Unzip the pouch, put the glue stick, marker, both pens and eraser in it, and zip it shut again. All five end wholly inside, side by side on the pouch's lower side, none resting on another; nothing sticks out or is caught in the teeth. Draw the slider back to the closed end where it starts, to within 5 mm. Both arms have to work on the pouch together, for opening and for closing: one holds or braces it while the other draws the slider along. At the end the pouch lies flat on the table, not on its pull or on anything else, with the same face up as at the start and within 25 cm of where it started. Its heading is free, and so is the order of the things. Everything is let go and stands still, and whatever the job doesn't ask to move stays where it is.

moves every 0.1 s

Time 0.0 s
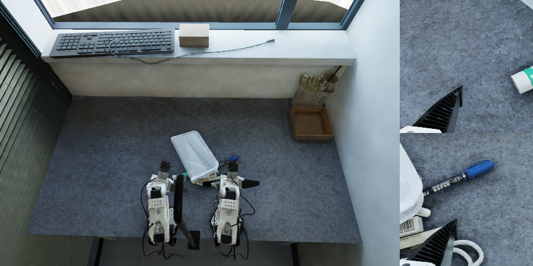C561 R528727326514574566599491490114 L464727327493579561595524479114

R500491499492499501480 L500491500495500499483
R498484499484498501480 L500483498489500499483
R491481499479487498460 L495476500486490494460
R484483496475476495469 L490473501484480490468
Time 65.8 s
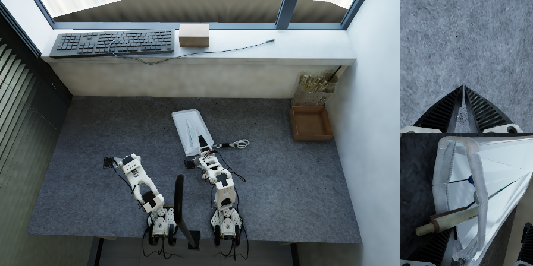C561 R498727360474553581483415550053 L433717333489597520501480598000

R495501513504499501500 L497492504504500503500
R495502512503500501500 L497492504504500503500
R497501507 L497492503504500503500
R499501501 L498493503504501503500
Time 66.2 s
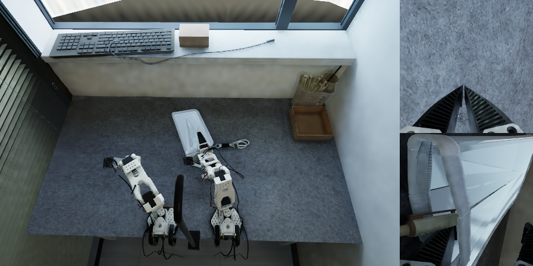C561 R497727364473550582484413547053 L433717333489597520501480598000

L497493503504500503500
L497492503504500503500
L497492504504500503500
L498493504504500503500
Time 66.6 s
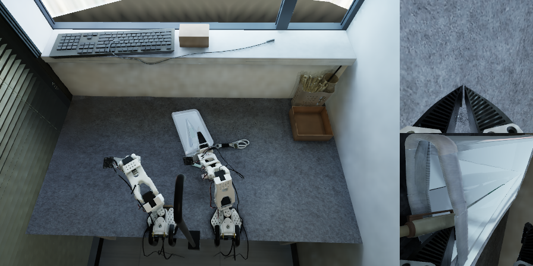C561 R497727364473549583484413547053 L433717333489597520501480598000

L497492503504500503500
L497492503504500503500
L498493503504500503500
L497493503504500503500
L497492504504500503500
L497492504504500503500
L498493503504500503500
L498493503504500503500
L497492504504500503500
R503500492498500499500 L497493504504500503500
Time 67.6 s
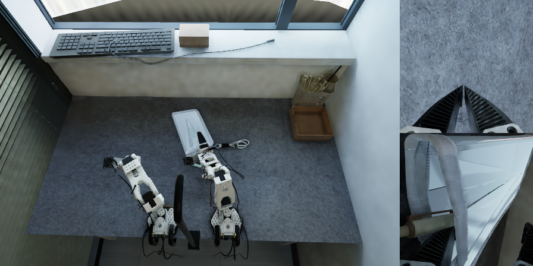C561 R497727364473549583484413547053 L433717333489597520501480598000

R507499484496501499500 L498493503504501503500
R510498477494502499500 L498493503504500503500
R513497475494502498500 L497492504504500503500
R510499474487501496506 L497492504504501503500
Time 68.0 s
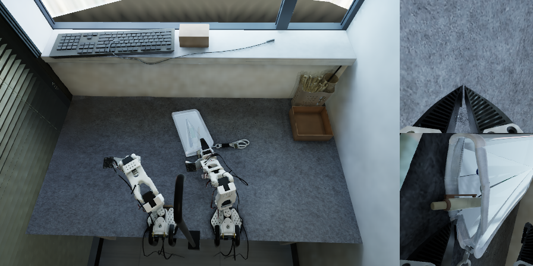C561 R500727355476559577482419556054 L433717333489597520501480598000

R506499476481500494506 L497492503504500503500
R495500483482495494511 L498493503504500503500
R484503488484492494508 L497493503504500503500
R480501494489491496509 L497492503504500503500
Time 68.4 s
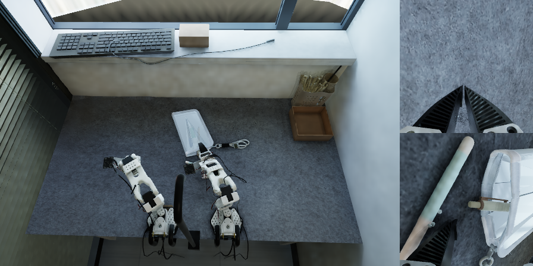C561 R498729347478579558472438574066 L433717333489597520501480598000

R483503496491492496506 L497492504504500503500
R491503497494496497500 L497493503504500503500
R496499500 L498492503504500503500
L497492503504500503500
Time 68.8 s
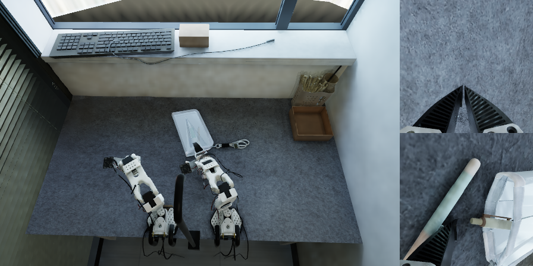C561 R495730347478583551467444576070 L433717333489597520501480598000

L497492504504500503500
L497493503504500503500
L498493503504500503500
L498493503504500503500
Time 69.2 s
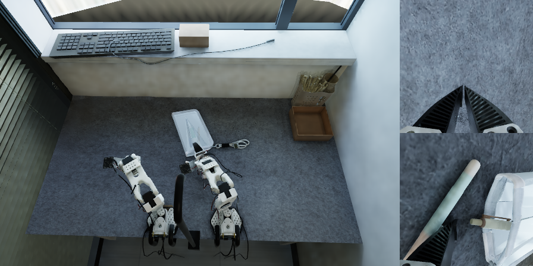C561 R495730347478583551466445576070 L433717333489597520501480598000

L497492504504500503500
L497492504504500503500
L497492503504500503500
L497492503504501503500
L498493503504500503500
L497493503504500503500
R501500501500504502500 L497493503504500503500
R502500502499507504500 L497492504504500503500
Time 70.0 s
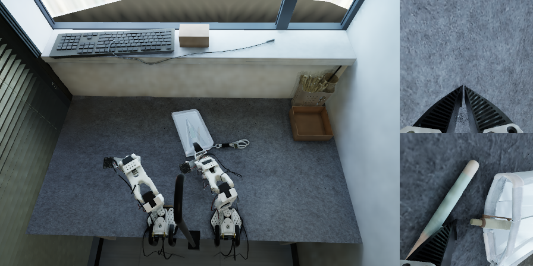C561 R495730346478583550468445577070 L433717333489597520501480598000

R503500504499509504500 L497492504504500503500
R503500505499510505500 L497492503504500503500
R503501505498511505500 L498492503504500503500
R503501505498511505500 L498493503504500503500
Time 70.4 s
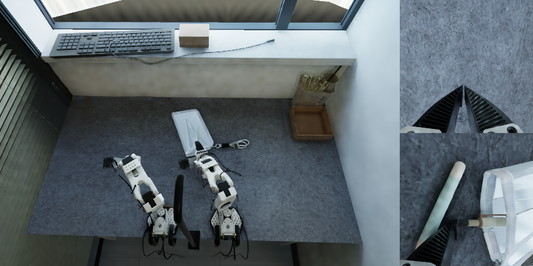C561 R495730348478583551482445582070 L433717333489597520501480598000

R504501507499510504500 L497493503504500503500
R505501508499509504500 L497492504504500503500
R504500511500507502500 L497492504504500503500
R503499514501504501500 L498492503504501503500
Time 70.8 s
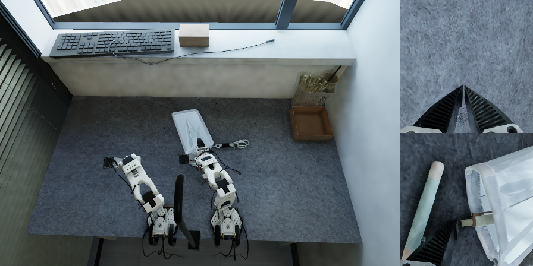C561 R496730351479582553494445583070 L433717333489597520501480598000

R504499515502504501500 L498493503504501503500
R505500514502504501500 L497493503504500503500
R504498513505504502500 L497492503504500503500
R504497513508503503500 L497492504504500503500
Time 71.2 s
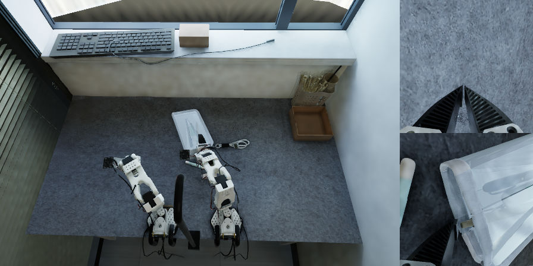C561 R496729356480580557498442581070 L433717333489597520501480598000

R504497511509502503500 L498493504504500503500
R505499509509501502500 L498493503504500503500
R505500508509500501500 L497492503504501503500
R505502506507500500500 L497493503504501503500
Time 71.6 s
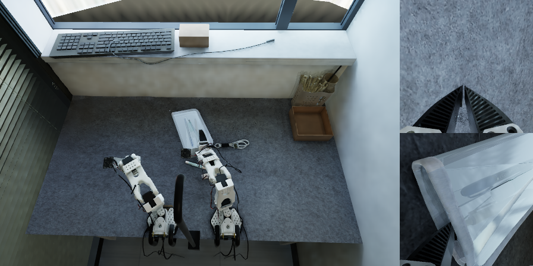C561 R496727361477570568501430572070 L433717333489597520501480598000

R504501506508500500494 L497493504504500503500
R504501506508500500494 L497492504504500503500
R505502505507500500494 L497492504504500503500
R505501505508500500500 L498493503504500503500
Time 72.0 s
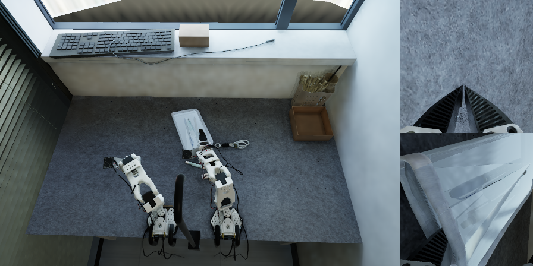C561 R497727363475560576501422563064 L433717333489597520501480598000

R505501505508500499500 L498493503504500503500
R505501505507500499500 L497492504504500503500
R505502502504501500500 L497492503504500503500
R504502500 L498492504504501503500
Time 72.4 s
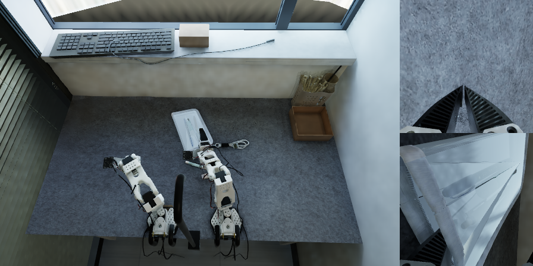C561 R497726365475554580501417556063 L433717333489597520501480598000

R504502500 L498493503504500503500
R504502500 L497493503504500503500
R504502500 L497492504504500503500
R503501500 L497492504504500503500
R504501500 L498493503504500503500
R504502500 L498493503504501503500
R504502500 L497492504504501503500
R504501500 L497492504504500503500
R504501500 L497492503504500503500
R503502500 L497492503504500503500
R503501500 L498493503504500503500
R506501491501498496495 L497493503504500503500
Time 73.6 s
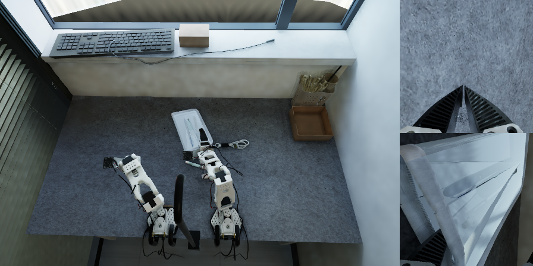C561 R497727365475554580501417556063 L433717333489597520501480598000

R508500482502496492495 L497493503504500503500
R510497476501495491493 L497492503504500503500
R511497474501494490495 L497492503504500503500
R509487477490497492500 L498493504504500503500
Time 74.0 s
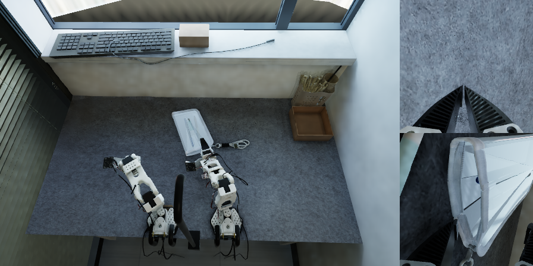C561 R500727355475557578485418555055 L433717333489597520501480598000

R509477482479501493500 L498493504504500503500
R508478486478507499492 L497492503504501503500
R508488486476514503492 L497492504504501503500
R509498481471521503483 L498493503504500503500
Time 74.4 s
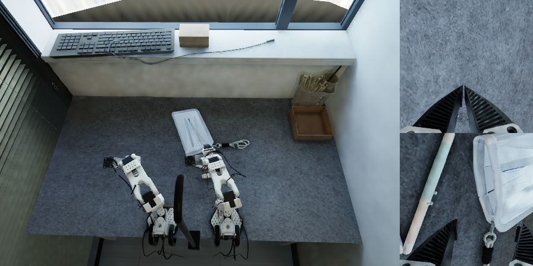C561 R503721345486587548492451587046 L433717333489597520501480598000

R510503479469527502487 L498493503504500503500
R509507479471526499483 L497492504504500503500
R508506481475523497489 L497492504504500503500
R506505487482517496490 L498493503504500503500
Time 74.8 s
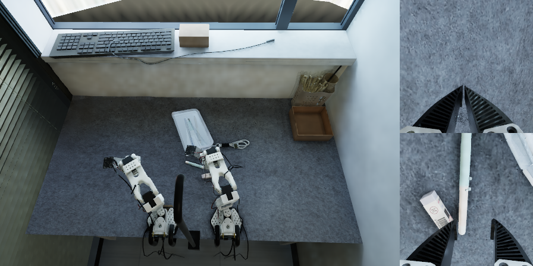C561 R507724336499599513526488596026 L433717333489597520501480598000

R504503492488511497495 L497493503504500503500
R502501496495505498500 L497492504504501503500
L498492504504500503500
L497492503504500503500
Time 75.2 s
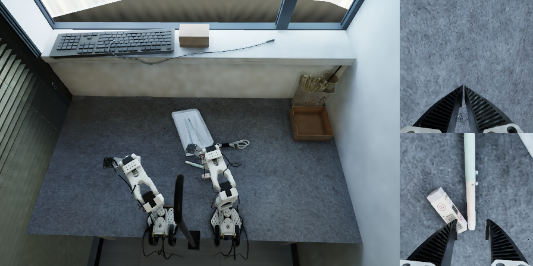C561 R508724335501600505532495595023 L433717333489597520501480598000

L497493503504501503500
L498493503504500503500
L497493503504500503500
L497492504504500503500
L497492504504500503500
L497492503504500503500
L498492503504500503500
L498493503504500503500
L497493503504500503500
L497492504504500503500
R499508501 L497492504504500503500
R498516501500501500500 L498493503504500503500
R499520501 L498493503504500503500
R500521500 L497492504504501503500
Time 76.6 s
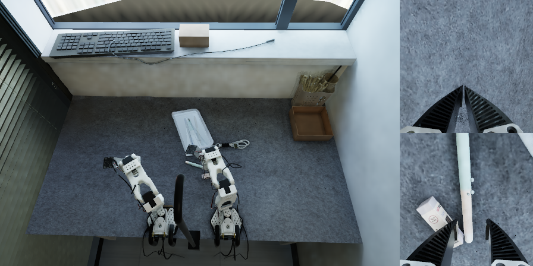C561 R507730336501600506534494594023 L433717333489597520501480598000

R499518499 L497493503504501503500
R500515499 L498493503504500503500
R500509499 L497492504504500503500
R500503498 L497492504504500503500
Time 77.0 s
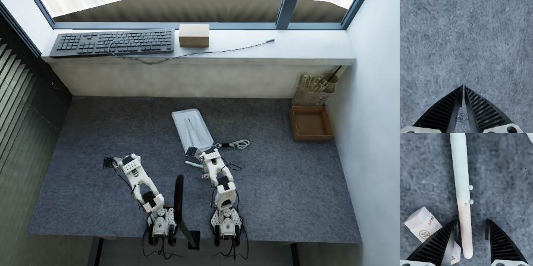C561 R507734336501600506534494594022 L433717333489597520501480598000

R501502498499500500478 L497493503504500503500
R500502499499500500478 L498493503504500503500
R500503498498500499489 L497492503504500503500
R500502498499500500492 L497493503504500503500
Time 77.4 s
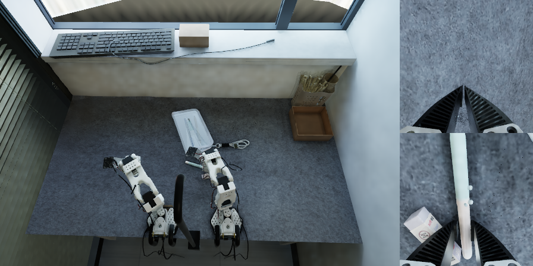C561 R507734336501600506535494594009 L433717333489597520501480598000

R501502498499500500492 L498493503504500503500
R501502498499499500492 L497492504504500503500
R500491498 L497493504504500503500
R500479498 L497493503504500503500
R499475500 L497492503504500503500
R498475504 L497492504504500503500
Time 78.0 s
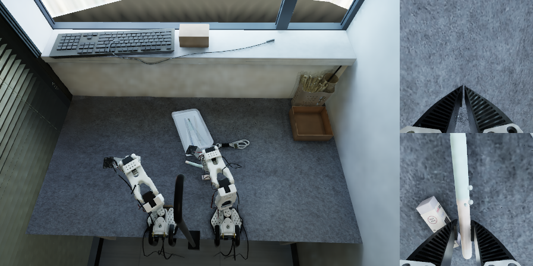C561 R508728335502600502535497594009 L433717333489597520501480598000

R499485502 L497493503504500503500
R499493502 L498493503504500503500
R499497501 L497492504504500503500
R499497501 L497492504504500503500
R499497501 L497492503504500503500
R499497501 L498493503504500503500
R499497501 L498493503504500503500
R499497501 L497492503504500503500
R499497501 L497492504504500503500
R499497501 L497493503504500503500
R499497501 L497492503504500503500
R500497501 L498492503504500503500
R499498501 L498493504504500503500
R499498501 L497493504504500503500
L497492504504501503500
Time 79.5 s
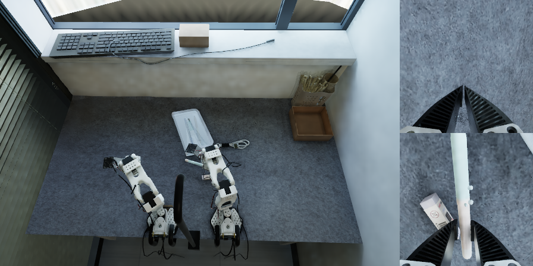C561 R508726335502600504535496594009 L433717333489597520501480598000

L497492504504500503500
L498493503504500503500
L498492503504500503500
L498493503504500503500
R499499497500506500492 L497493503504501503500
R498499493500512500492 L497492504504501503500
R497500487500522500492 L498493503504500503500
R496502481499530500492 L498493503504500503500
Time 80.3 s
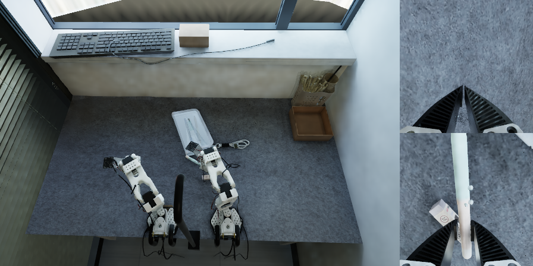C561 R506725332502600505558495581009 L433717333489597520501480598000

R495502480500532500492 L497493503504500503500
R495502480500532500492 L497492504504500503500
R496502483500527500492 L497492504504500503500
R497501486500523500492 L497493503504500503500
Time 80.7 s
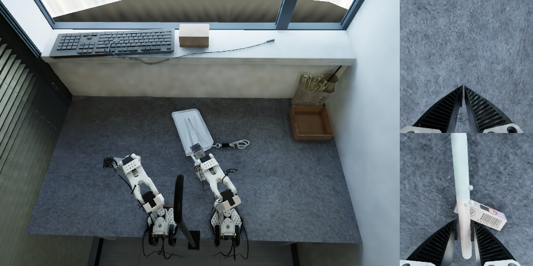C561 R505725324504600503588495547009 L433717333489597520500480598000

R497504492498518499492 L498493503504500503500
R496508496496513497492 L498492504504500503500
R494510508495508497492 L497492504504500503500
R492510520495502497492 L497493503504500503500
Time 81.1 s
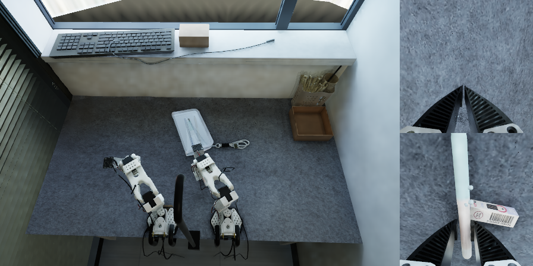C561 R502727325508600497594493533009 L433717333489597520500480598000

R491508527499501499492 L498493503504500503500
R490507528501500501492 L497492503504500503500
R492507529502501501492 L497492504504501503500
R492506528502501501492 L497493504504500503500
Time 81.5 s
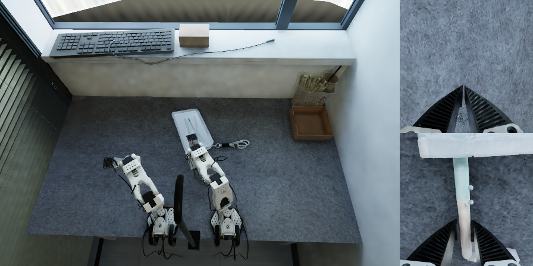C561 R497730337506600501594494533009 L433717333489597520500480598000

R493506526502500501492 L497492503504500503500
R493505526502500501492 L498492503504500503500
R495506519 L498492504504500503500
R497507515500501500492 L497493503504500503500
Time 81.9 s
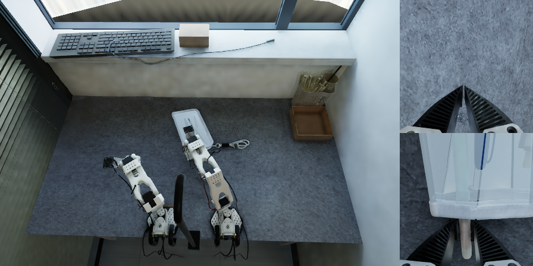C561 R493731347505600504594494533009 L433717333489597520500480598000

R500505507 L497493503504500503500
R503503502 L498493503504500503500
R503503500 L497492504504500503500
R503503500 L497492504504501503500
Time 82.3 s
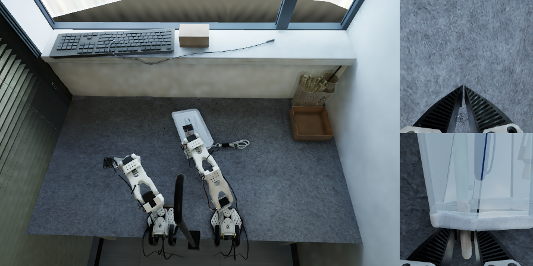C561 R493731348504600505594494533009 L433717333489597520500480598000

R503503499 L498492503504501503500
R503503499 L498493503504500503500
R503503500 L497493504504500503500
R503503500 L497492504504500503500
R503503499 L497492504504500503500
R503503500 L498492503504500503500
R503503499 L498492503504500503500
R503503499 L497493503504501503500
R503503500 L497493504504500503500
R503503500499500500514 L497492503504500503500
R503503499499500499511 L497492503504500503500
R502502500499501500508 L498493503504500503500
R503504499 L498493503504500503500
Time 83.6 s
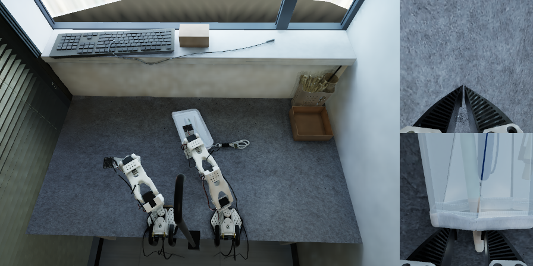C561 R493731348504600504594494533019 L433717333489597520500480598000

R502503500 L497492504504500503500
R503503500 L497492504504500503500
R504494496 L498493503504500503500
R505486491499500500500 L497493503504500503500
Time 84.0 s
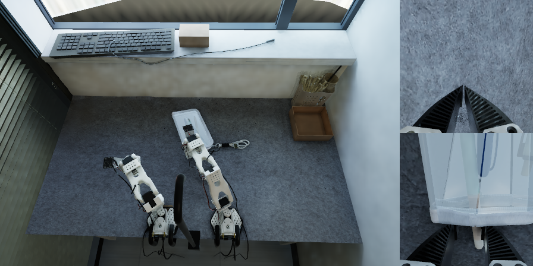C561 R493730347504600504594494533019 L433717333489597520500480598000

R506485488503488501507 L497492503504500503500
R505488488506476502507 L497492503504500503500
R502495491510466502515 L497492504504500503500
R501501493514460502511 L498493504504500503500
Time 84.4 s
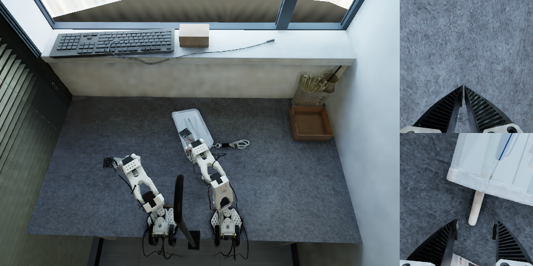C561 R495725343497599517573491567032 L433717333489597520500480598000

R502504492515459500517 L498493503504501503500
R501503492516459498512 L497492503504501503500
R500503492516460495518 L497492504504500503500
R500503492518460494513 L498493503504500503500
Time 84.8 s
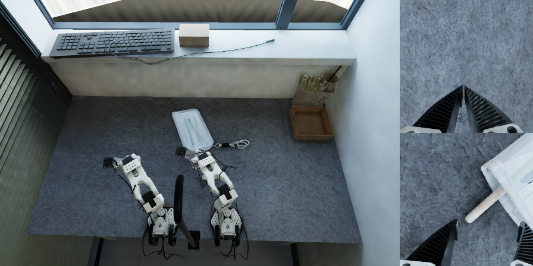C561 R495725341486593533527471592050 L433717333489597520500480598000

R500503493518464493516 L498493503504500503500
R500503493517468492511 L497492504504500503500
R500505495513476493510 L497493503504500503500
R500508497509484495506 L497493503504500503500
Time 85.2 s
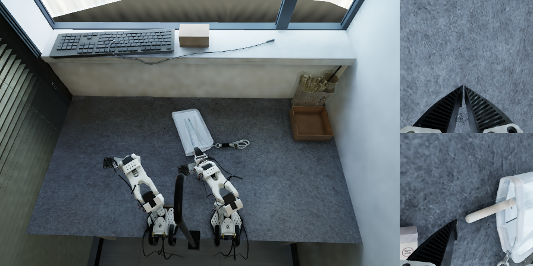C561 R495726339476585547479449583067 L433717333489597520500480598000

R499513500505492497500 L497492504504500503500
R499517502 L497492504504500503500
R501514499 L497492503504500503500
R502507497 L498493503504500503500
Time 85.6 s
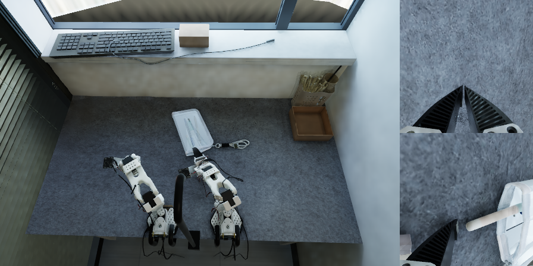C561 R494729340474583550473444578070 L433717333489597520500480598000

R501504498 L498493503504500503500
R501503498 L497493503504500503500
R501503498 L497492504504501503500
R501503499 L497492504504500503500
R501503499 L498493503504500503500
R501503498 L498493503504500503500
R501503498 L497492503504500503500
R501504498 L497492504504500503500
R501503498 L497493504504500503500
R501503498 L498493503504500503500
R501504498 L497492503504500503500
R504503503500500498500 L497492504504501503500
R507503508501501497500 L497492503504500503500
R503503512 L498493503504500503500
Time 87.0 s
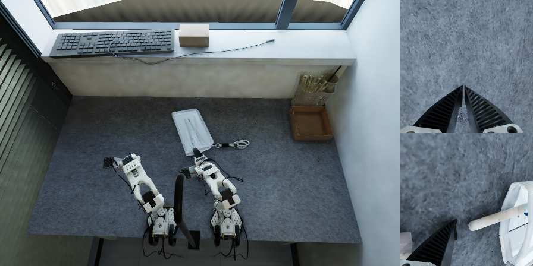C561 R494730341476583549471445578070 L433717333489597520500480598000

R498501518 L498493503504500503500
R495502519501501500500 L497492503504500503500
R494502520 L497492504504500503500
R494501520501501500500 L497493504504500503500
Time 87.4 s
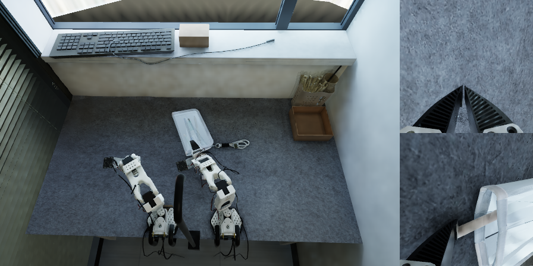C561 R491729350475581553472442576070 L433717333489597520500480598000

R495501520501501501500 L498493503504500503500
R496501517506501503500 L497492503504500503500
R496499516512501505500 L497492504504500503500
R497500513514501506494 L498493504504500503500
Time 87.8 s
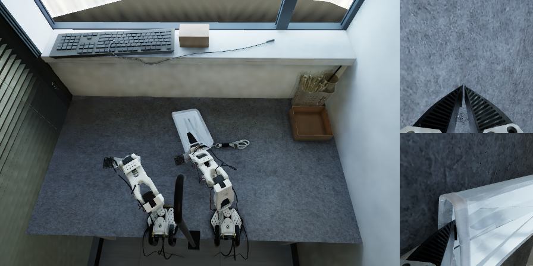C561 R487726358469571564476429567069 L433717333489597520500480598000

R499503510514501506494 L498493503504500503500
R500505508512501505492 L497492503504501503500
R500504508511501505495 L497492504504501503500
R502505504505501502500 L498492504504500503500
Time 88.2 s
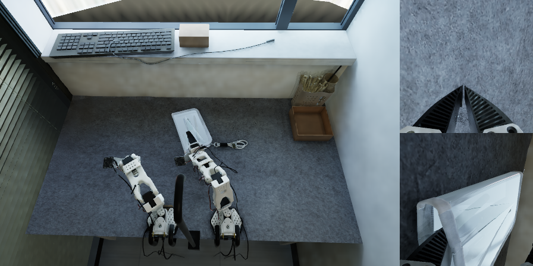C561 R486725362463554576483416552061 L433717333489597520500480598000

R504506500 L498493503504500503500
R504506499 L498493503504500503500
R504506499 L497492503504500503500
R504506499 L497492504504500503500
R505506499 L497493503504500503500
R504506499 L498493503504500503500
R504506499 L498492504504500503500
R504506499 L497493503504500503500
R504506499 L497493503504501503500
R504506499 L497492504504500503500
R504505499 L497492504504500503500
R504506499 L497493503504500503500
R506503493501500499500 L498493503504500503500
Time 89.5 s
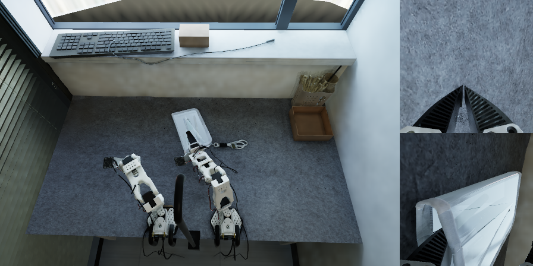C561 R486725362463553576484415551061 L433717333489597520500480598000

R509501486503499498500 L498492503504500503500
R511500480502498496500 L497492504504500503500
R512498479503498496500 L497493504504500503500
R515496478493500493504 L498493503504500503500
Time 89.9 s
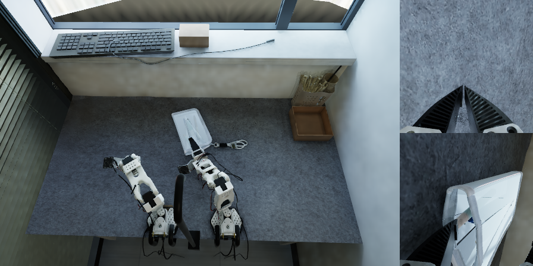C561 R489725354463554575477416549061 L433717333489597520500480598000

R518496476482501490500 L498493503504501503500
R516499480481500488507 L497492504504501503500
R513505483481498487505 L497492504504500503500
R509503489485498490505 L498493503504500503500
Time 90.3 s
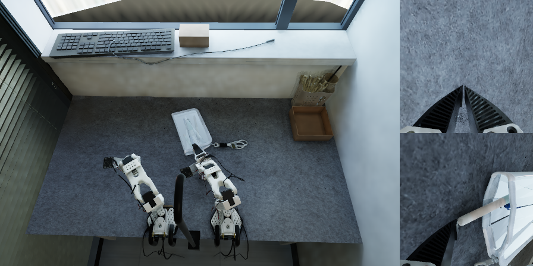C561 R495726344475579555463439570069 L433717333489597520500480598000

R506500494490499493500 L498493503504500503500
R504500498495500497500 L497492504504500503500
R503501500 L497492504504500503500
R502501500 L498493503504500503500
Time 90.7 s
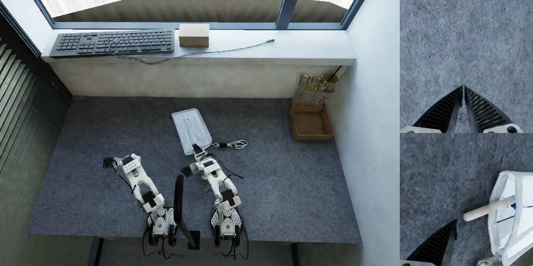C561 R496726343477583550460445573070 L433717333489597520500480598000

R503501500 L498492503504500503500
R502501500 L497492504504500503500
R502501500 L497493504504500503500
R502501501 L498493503504500503500
R502501501 L498493503504501503500
R502501500 L497492504504501503500
R502501500 L497492504504500503500
R502501500 L497492503504500503500
R502501501 L498493503504500503500
R502501501 L498493503504500503500
R502502500 L497492503504500503500
R503507501496501498500 L497492504504500503500
R503512503492502497500 L497493504504500503500
R503515502490502496500 L498493503504501503500
R503515502491502496500 L498492503504500503500
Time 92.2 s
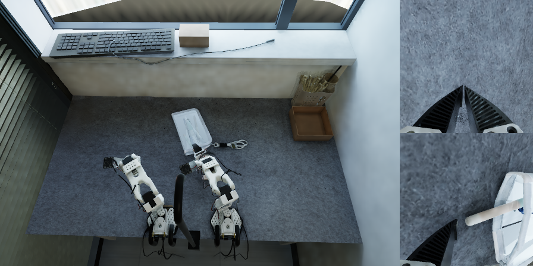C561 R496729345481588544459452578070 L433717333489597520500480598000

R504510501494502498500 L497492504504500503500
R503504500 L497493504504500503500
R503503499 L498493503504500503500
R503503499 L497492503504500503500
R502503499 L497492504504500503500
R502503499 L497493503504500503500
R502502499 L498493503504500503500
R503503499 L498492503504500503500
R503503500 L497492504504501503500
R502502500 L497492504504501503500
R502502500 L498493503504500503500
R503503499 L498493503504500503500
R502503499 L497493503504500503500
R502503499 L497492504504500503500
R502505503 L497492504504500503500
